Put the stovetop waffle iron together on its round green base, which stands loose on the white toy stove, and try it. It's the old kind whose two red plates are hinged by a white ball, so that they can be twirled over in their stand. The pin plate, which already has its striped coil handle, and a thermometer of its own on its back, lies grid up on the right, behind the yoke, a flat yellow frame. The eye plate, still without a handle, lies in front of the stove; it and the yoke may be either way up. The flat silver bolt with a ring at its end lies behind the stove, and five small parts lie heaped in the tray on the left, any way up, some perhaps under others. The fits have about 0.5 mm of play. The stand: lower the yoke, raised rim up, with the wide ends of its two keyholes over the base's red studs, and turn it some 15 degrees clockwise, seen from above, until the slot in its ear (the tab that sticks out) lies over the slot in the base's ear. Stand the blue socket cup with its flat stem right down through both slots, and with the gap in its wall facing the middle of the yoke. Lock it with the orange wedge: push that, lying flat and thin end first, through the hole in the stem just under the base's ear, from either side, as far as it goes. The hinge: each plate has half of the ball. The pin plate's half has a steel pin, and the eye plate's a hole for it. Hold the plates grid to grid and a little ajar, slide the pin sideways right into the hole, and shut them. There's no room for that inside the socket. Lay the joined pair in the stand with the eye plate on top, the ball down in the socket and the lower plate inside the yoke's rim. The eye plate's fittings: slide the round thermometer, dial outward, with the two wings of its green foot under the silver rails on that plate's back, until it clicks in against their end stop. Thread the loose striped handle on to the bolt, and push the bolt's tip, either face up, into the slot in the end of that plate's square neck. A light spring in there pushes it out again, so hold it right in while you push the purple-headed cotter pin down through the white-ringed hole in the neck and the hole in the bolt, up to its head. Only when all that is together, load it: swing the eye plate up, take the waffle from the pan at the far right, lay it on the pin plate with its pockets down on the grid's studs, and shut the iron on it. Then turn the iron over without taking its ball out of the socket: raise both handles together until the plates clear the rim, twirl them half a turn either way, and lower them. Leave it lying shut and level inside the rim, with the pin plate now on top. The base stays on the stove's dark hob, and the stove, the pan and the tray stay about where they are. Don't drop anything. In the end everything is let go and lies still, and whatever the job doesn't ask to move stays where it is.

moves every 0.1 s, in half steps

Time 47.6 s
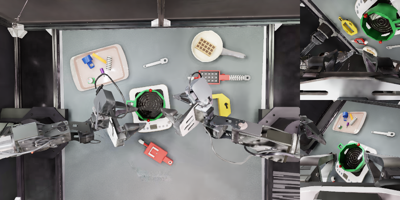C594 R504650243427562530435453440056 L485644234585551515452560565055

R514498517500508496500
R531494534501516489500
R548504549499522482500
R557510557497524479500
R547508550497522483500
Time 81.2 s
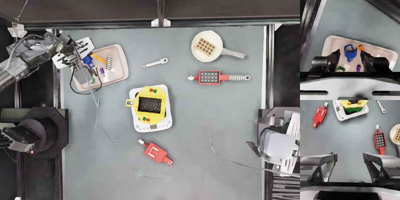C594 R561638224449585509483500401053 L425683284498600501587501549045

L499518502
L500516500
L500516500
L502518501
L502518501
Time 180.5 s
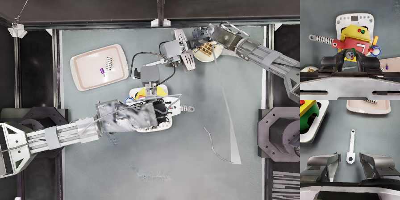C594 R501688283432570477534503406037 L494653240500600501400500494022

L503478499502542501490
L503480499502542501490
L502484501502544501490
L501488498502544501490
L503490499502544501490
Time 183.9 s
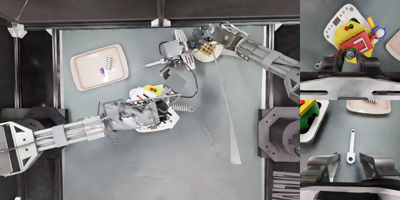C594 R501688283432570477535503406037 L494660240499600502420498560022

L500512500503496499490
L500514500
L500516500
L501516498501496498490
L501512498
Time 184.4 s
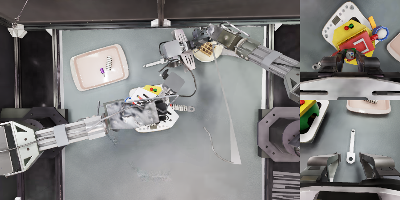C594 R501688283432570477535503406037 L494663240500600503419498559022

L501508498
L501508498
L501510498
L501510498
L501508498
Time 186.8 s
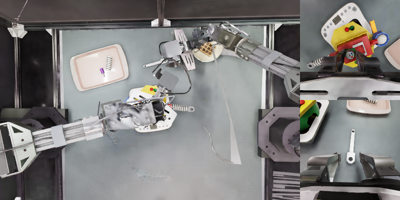C594 R501688283432570477535503406037 L493664240500600503414498552022

L496492498501528498490
L497492503501528498490
L497494503501526498490
L496492505501506498490
L495492502501486498490
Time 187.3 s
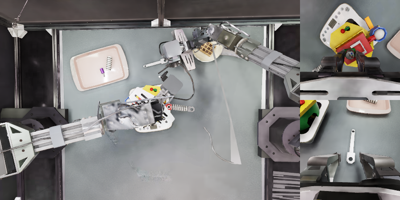C594 R501688283432570477535503406037 L492664240500600504423498564022

L493492501499478497490
L491492500500478500490
L486492502500486500490
L480492504
L485492504
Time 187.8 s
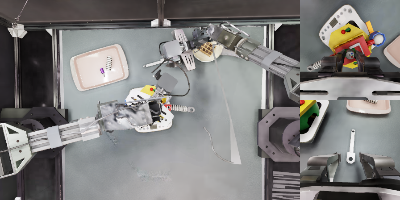C594 R501688283432570477535503406037 L490664240500600503416498555022

L482492505
L481492502
L483492503
L484498501
L481496502
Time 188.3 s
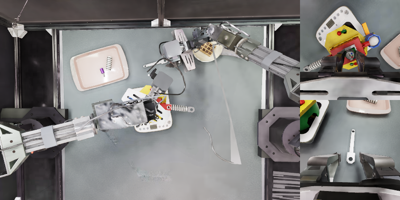C594 R501688283432570477535503406037 L488664241500600504416498554022

L483496503
L486496502
L488496503
L489496504
L491496505
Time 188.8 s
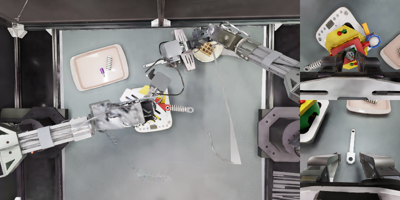C594 R501688283432570477535503406037 L487664240501600504416499554022

L500500500
L500500500
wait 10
L507502499502500501490
L516502499
L524500496505502498490
L532502493506502496490
L537502491506502496490
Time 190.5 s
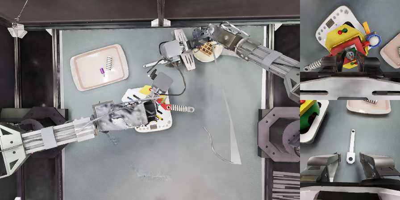C594 R501688283432570477535503406037 L488664241499600505416496554022

L540502490506502496490
L535500492505502494490
L526484492503502495490
L519468491
L519470491503502495490
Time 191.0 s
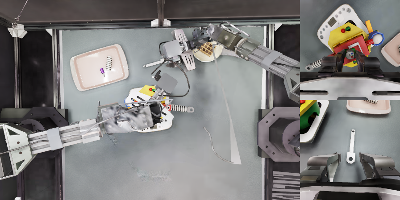C594 R501688283432570477535503406037 L490663240498600507416494554022

L520474494502502492490
L521480492502502490490
L520480494502502490490
L521480497502502490490
L520480496502502492490
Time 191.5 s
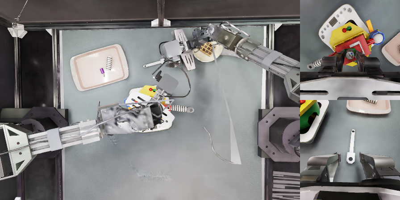C594 R501688283432570477535503406037 L491662240499600507416495554022

L516484494502500492490
L509490495
L504492500
L502492501
L499496502
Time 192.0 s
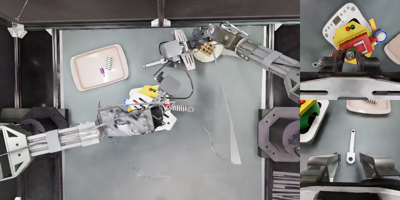C594 R501688283432570477535503406037 L493661239502600508416497554022

hold
hold
hold
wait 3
L500484500502510501490
L500466500500518500490
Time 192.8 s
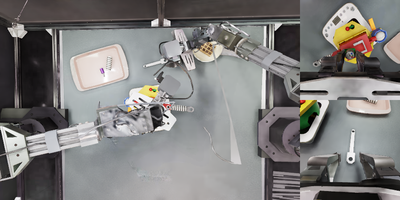C594 R501688283432570477535503406037 L493659239502600508418497557022

L502458501500532500490
L502460501500538500490
L502466501500542500490
L501472503499542502490
L503474503500542500490
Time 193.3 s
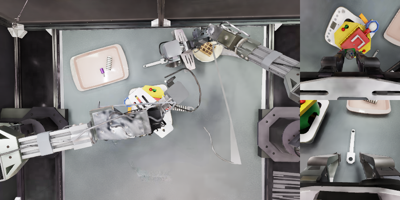C594 R501688283432570477535503406037 L493652239503600507439496580022

L501480503499542502490
L503480503498542499490
L503484503497544501490
L502484505498542499490
L503486503500542500490
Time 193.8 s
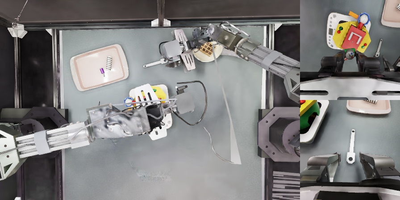C594 R501688283432570477535503406037 L493649239504600505471496596022

L503486503500542500490
L504486502498542499490
L500490504498542499490
L500492504498542499490
L503492503498542499490
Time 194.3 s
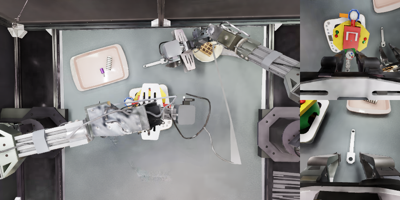C594 R501688283432570477535503406037 L493648239505600503505497600022

L504494502498542499490
L504498502498542499490
L503500503498542499490
L504508502498542499490
L503514503497542501490
